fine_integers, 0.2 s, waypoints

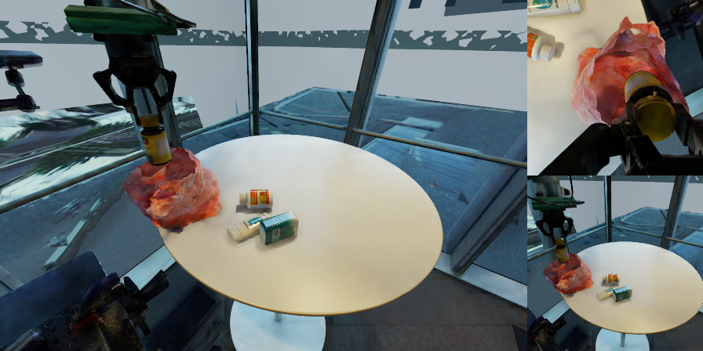R 399 138 286, -2 0 -100, -91 41 2, 39. Camera 230 -328 418, 64 56 -53, 66 -75 0
39917,13830,28566,17039,-26218,-161,3920

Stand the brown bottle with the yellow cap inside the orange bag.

39151,14578,29986,16752,-26536,87,0
